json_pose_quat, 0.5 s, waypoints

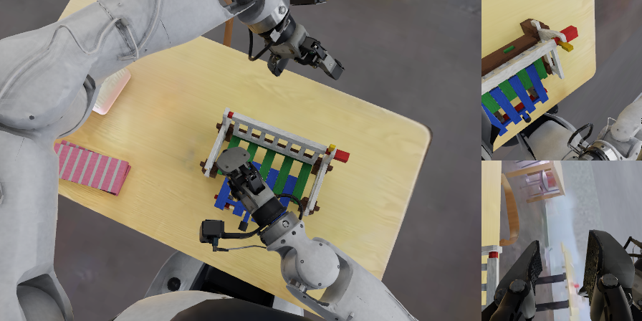R 334 129 307, 48 88 1, 19 -11 98, 36. L 551 42 329, 0 -64 -77, -17 -76 63, 119. Camera 204 42 920, 22 9 -97, 39 -92 0
{"right": {"position": [0.334, 0.129, 0.307], "rotation": [0.098, 0.249, 0.659, 0.703], "gripper": 0.036}, "left": {"position": [0.551, 0.042, 0.329], "rotation": [0.339, 0.937, -0.080, 0.030], "gripper": 0.119}}

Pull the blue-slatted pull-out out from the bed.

{"right": {"position": [0.265, 0.098, 0.188], "rotation": [0.053, 0.059, 0.838, 0.540]}, "left": {"position": [0.550, 0.042, 0.328], "rotation": [0.339, 0.937, -0.080, 0.032], "gripper": 0.120}}
